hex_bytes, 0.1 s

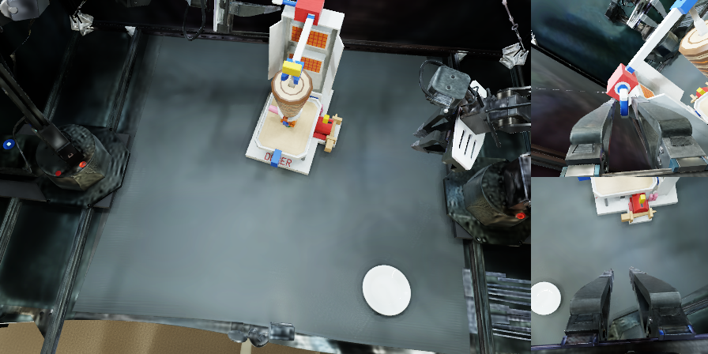R 285 591 313, -48 85 22, 41 0 91, 19. L 26 503 556, 96 0 -29, -18 79 -58, 18. Camera 802, 1 93 38, 100 -1 0

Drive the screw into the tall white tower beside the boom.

800800800800800800B217FF7F97F7800800800300
